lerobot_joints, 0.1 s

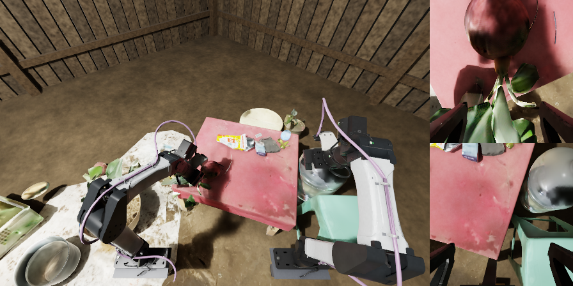R joints -12 75 90 -80 -5 -12, 272 -353 658, 44 -1 -90, 1 -100 1, 90. L joints -29 94 65 -40 5 11, 316 115 476, 28 -27 -92, -66 -75 1, 65. Camera -99 15 1220, 63 1 -77, 1 -100 -1
{"right_j1.pos": -12.2, "right_j2.pos": 74.7, "right_j3.pos": 90.2, "right_j4.pos": -79.8, "right_j5.pos": -5.2, "right_j6.pos": -12.1, "right_grip.pos": 100, "left_j1.pos": -29.3, "left_j2.pos": 93.5, "left_j3.pos": 65.4, "left_j4.pos": -39.9, "left_j5.pos": 5.3, "left_j6.pos": 11.2, "left_grip.pos": 73}

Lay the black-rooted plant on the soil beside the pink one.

{"right_j1.pos": -12.2, "right_j2.pos": 74.7, "right_j3.pos": 90.2, "right_j4.pos": -79.8, "right_j5.pos": -5.2, "right_j6.pos": -12.1, "right_grip.pos": 100, "left_j1.pos": -29.6, "left_j2.pos": 93.7, "left_j3.pos": 63.7, "left_j4.pos": -35.7, "left_j5.pos": 4.8, "left_j6.pos": 8.2, "left_grip.pos": 72}
